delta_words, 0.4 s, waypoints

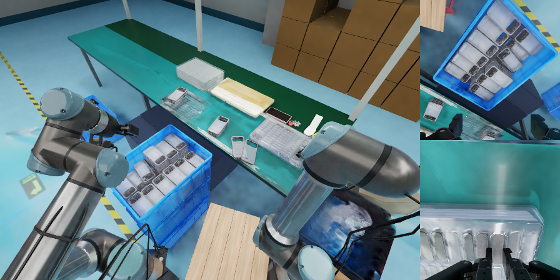R 492 906 672, -29 90 32, -67 4 -74, 18. L -328 544 499, 2 87 49, -100 0 4, 88. Camera 960, -1 76 65, 100 1 0

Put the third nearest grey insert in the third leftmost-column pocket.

R close 18
